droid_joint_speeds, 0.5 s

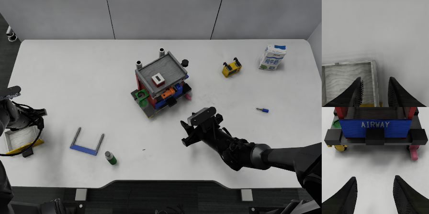R joints 41 96 -27 8 -31 -7, 297 -70 86, 66 50 -57, 60 -80 0, 40. L joints 25 89 -44 3 28 5, 288 450 88, 30 19 -94, 37 -93 -7, 27. Camera -14 16 840, 43 1 -90, 2 -100 0

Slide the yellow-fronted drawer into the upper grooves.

[0.00, 0.00, 0.00, 0.00, 0.00, 0.00, 0.60, 0.06, 0.08, 0.01, -0.11, 0.01, 0.06, 0.74]
